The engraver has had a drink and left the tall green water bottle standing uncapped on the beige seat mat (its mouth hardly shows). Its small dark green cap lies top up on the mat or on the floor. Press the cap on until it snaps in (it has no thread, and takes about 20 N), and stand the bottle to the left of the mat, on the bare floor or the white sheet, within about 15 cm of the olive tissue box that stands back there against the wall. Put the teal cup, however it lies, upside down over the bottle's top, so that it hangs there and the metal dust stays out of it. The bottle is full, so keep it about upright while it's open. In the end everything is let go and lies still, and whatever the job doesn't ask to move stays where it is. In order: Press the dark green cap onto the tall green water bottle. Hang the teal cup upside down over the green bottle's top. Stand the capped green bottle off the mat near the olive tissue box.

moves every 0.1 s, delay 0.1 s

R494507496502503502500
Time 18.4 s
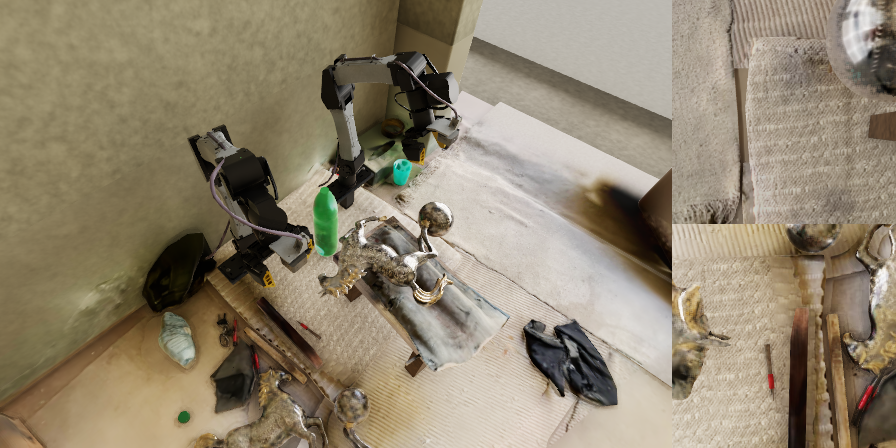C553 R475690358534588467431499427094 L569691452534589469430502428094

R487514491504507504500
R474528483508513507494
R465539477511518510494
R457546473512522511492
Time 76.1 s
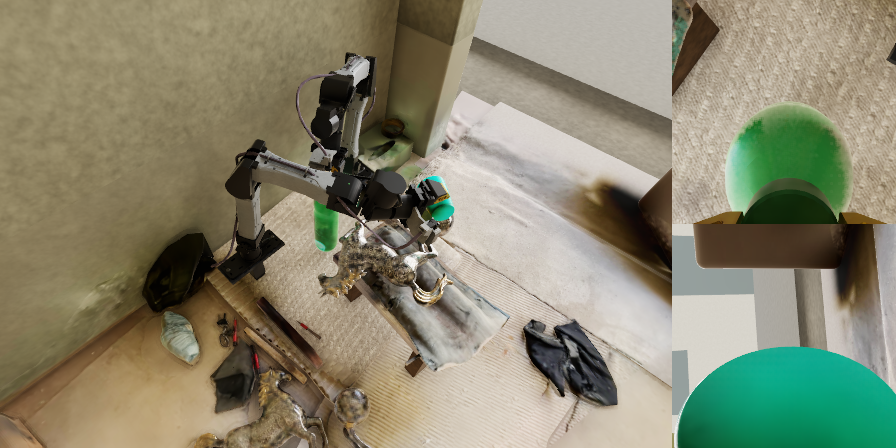C553 R565682398594525523477597488063 L495703440489591460403499525029

L535496508501476498490
L535497508501474498490
L535497508501473499490
L534498508501472498490
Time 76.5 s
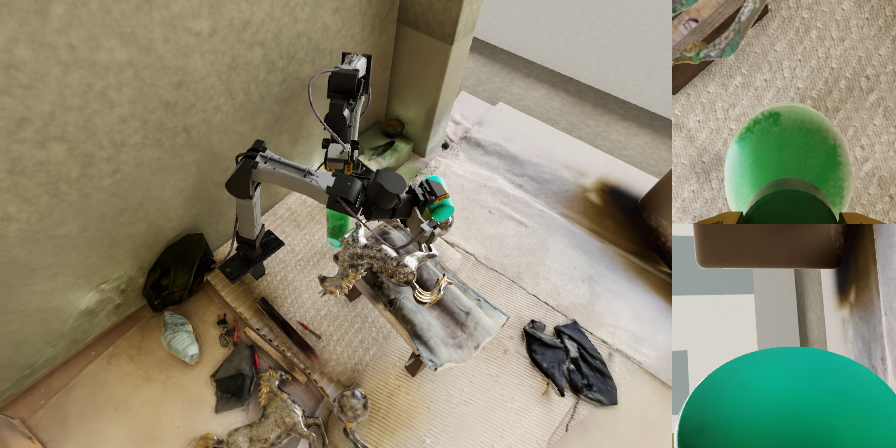C553 R565682398594525523477597488063 L505701443499591459400499501029

L534498509501472498490
L534499510501472498490
L534499511502472498490
L534499511502472498490
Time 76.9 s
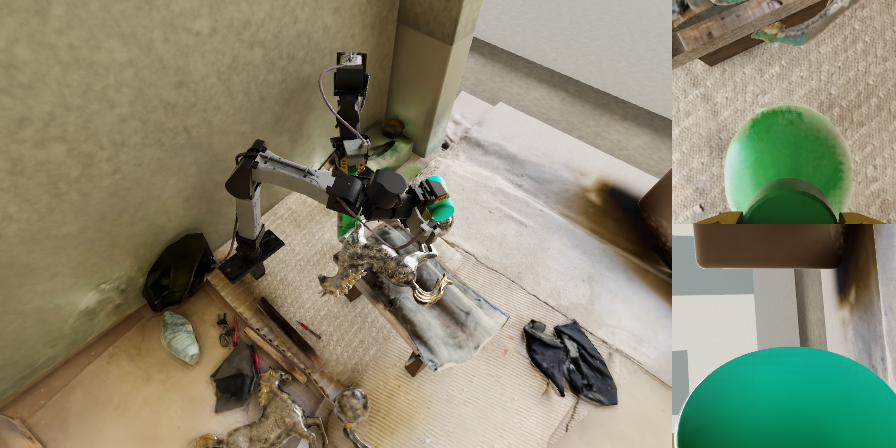C553 R565682398594525523477597488063 L514700446509591460404498474029

L533499511502472498490
L532500512502472497490
L532500513503472497490
L532501514503471497490
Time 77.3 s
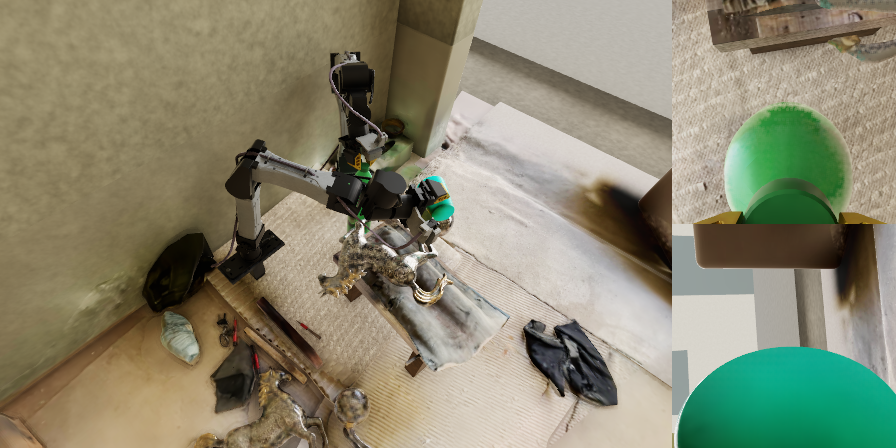C553 R565682398594525523477597488063 L522699449519591463414498449029

L533501515504471497490
L533502515504471497490
L533502516505471498490
L533503517505471498490
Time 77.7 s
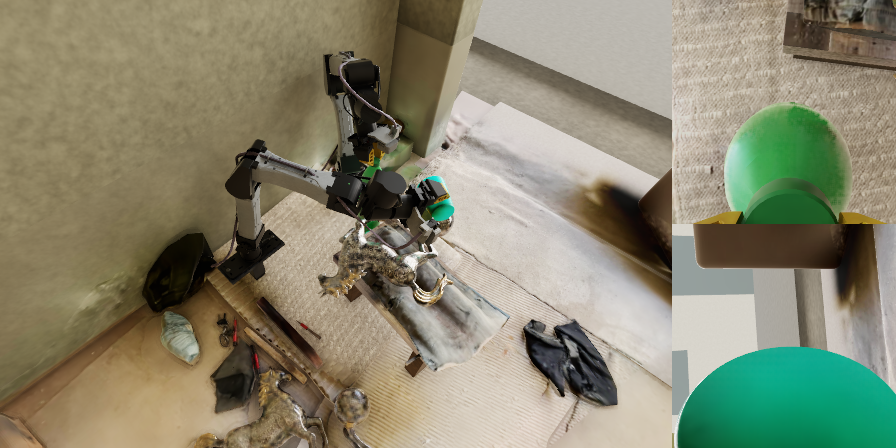C553 R565682398594525523477597488063 L530698453529591469432496426029

L532504518506472498490
L532504520506472498490
L532504522506472498490
L532504524506472498490
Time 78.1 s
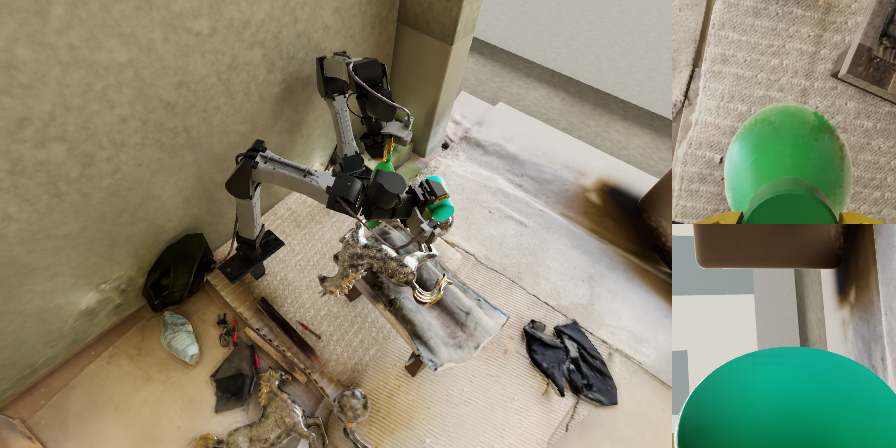C553 R565682398594525523477597488063 L539697458535591478456496410029

L532505528507472498490
L532506531507472499490
L533506535507472499490
L533507539507473499490
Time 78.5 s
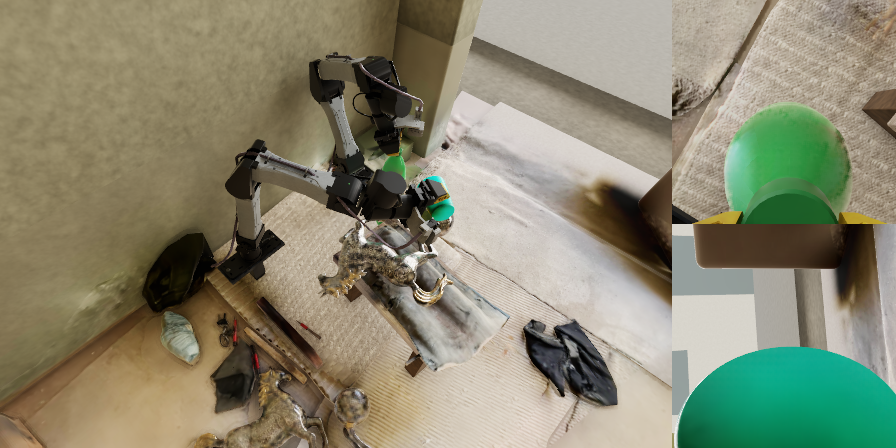C553 R565682398594525523478597488063 L547698465539591489484495401029

L531508541507476500490
L529509542507478500490
L523511535508485502490
L519514535508488504490
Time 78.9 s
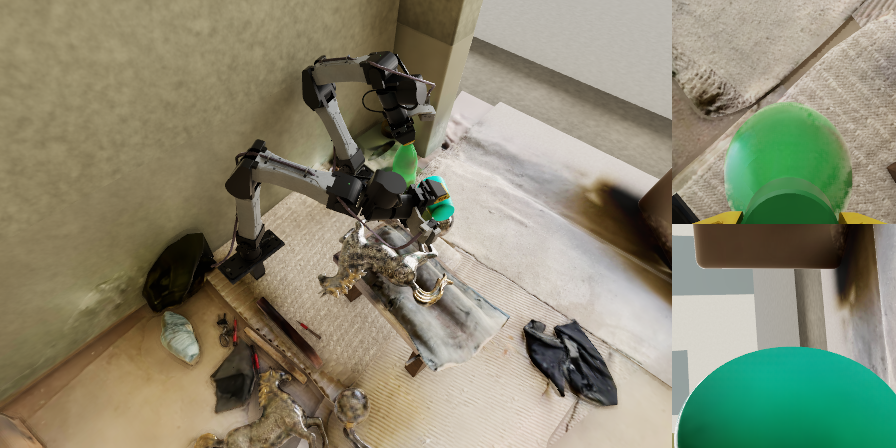C553 R565682398594525523478597488063 L556697478543590501514494401029

L519517538507489505490
L517518536506491506490
L516521538507493507490
L514525539506495508490
